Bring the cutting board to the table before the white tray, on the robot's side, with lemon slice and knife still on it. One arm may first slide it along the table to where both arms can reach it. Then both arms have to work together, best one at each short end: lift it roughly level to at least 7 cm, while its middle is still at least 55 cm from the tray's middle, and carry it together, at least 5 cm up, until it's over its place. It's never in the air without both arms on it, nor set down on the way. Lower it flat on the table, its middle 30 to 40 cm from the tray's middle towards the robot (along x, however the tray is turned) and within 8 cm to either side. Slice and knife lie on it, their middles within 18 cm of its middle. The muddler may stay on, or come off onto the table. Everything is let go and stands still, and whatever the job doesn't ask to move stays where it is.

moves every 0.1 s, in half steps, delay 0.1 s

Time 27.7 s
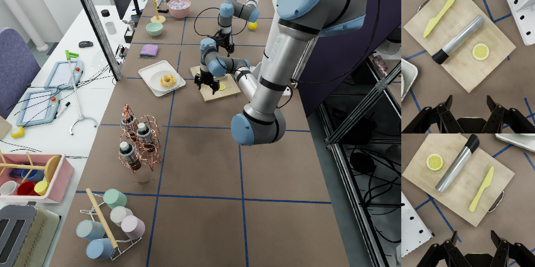C556 R536736573501600502418500557087 L506736485500600499589499454087

R497496501 L500496500
hold
hold
hold
hold
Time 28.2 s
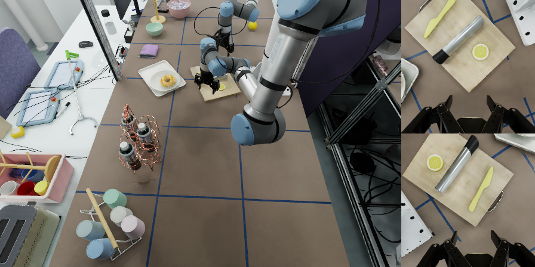C556 R535735573501600502418500557087 L506735485500600499589500454087

hold
hold
hold
hold
hold
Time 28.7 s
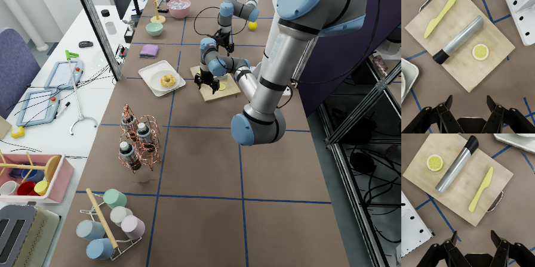C556 R535735573501600502418500557087 L506735485500600499589500454087

hold
hold
hold
hold
hold
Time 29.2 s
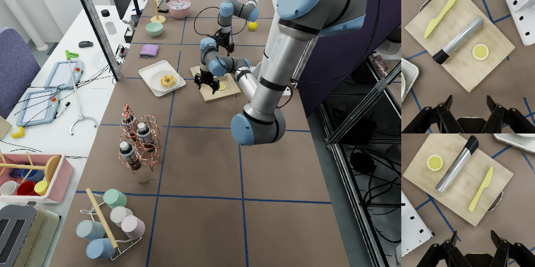C556 R535735573501600502418500557087 L506735485500600499589500454087

done
